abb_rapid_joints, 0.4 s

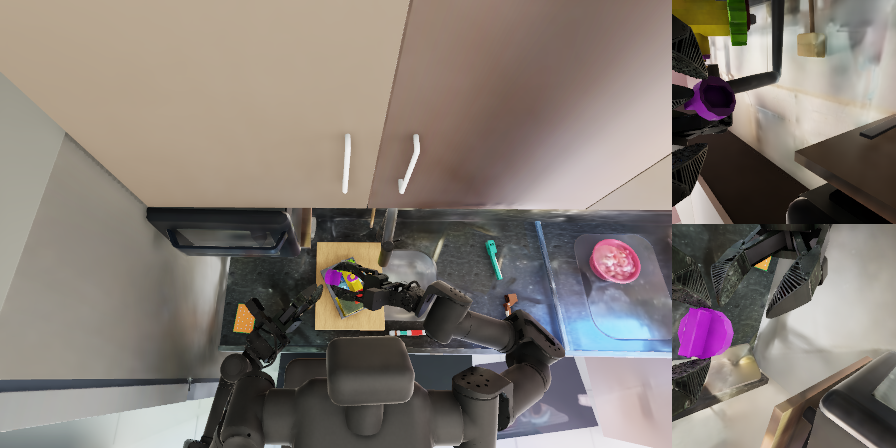R joints -33 -52 47 -150 -23 46 20, 343 56 299, 33 82 -46, 89 -10 45, 47. L joints 38 25 7 -126 110 37 -26, 318 95 300, 67 -68 30, -19 24 95, 60. Camera 77 58 1347, 39 -1 -92, 0 -100 1
T_ROB_R: MoveAbsJ [-32.7,-52.0,47.4,-149.8,-22.9,46.2,19.9], vmax, fine, tool0;
T_ROB_R: g_MoveTo 47.2;
T_ROB_L: MoveAbsJ [38.4,24.9,6.8,-126.0,109.6,36.7,-25.5], vmax, fine, tool0;
T_ROB_L: g_MoveTo 59.8;

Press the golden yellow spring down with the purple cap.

T_ROB_R: MoveAbsJ [-58.1,-47.6,62.6,-146.4,-11.8,48.9,43.4], vmax, fine, tool0;
T_ROB_R: g_MoveTo 1.1;
T_ROB_L: MoveAbsJ [38.4,25.0,6.9,-126.0,109.7,36.7,-25.4], vmax, fine, tool0;
T_ROB_L: g_MoveTo 60.0;
